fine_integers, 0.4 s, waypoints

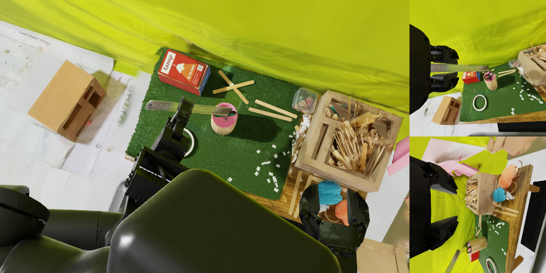R 261 -218 205, 80 14 -58, -18 98 0, 67. L 296 152 273, 70 12 -70, -70 26 -66, 24. Camera 138 35 1212, 13 5 -99, 34 -94 0
26112,-21845,20492,-1936,21798,985,6689,29574,15192,27315,-15094,18714,-4897,2432

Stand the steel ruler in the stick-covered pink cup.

26121,-21831,20497,-1941,21802,980,6780,34196,8772,30383,-6914,20930,1339,1214
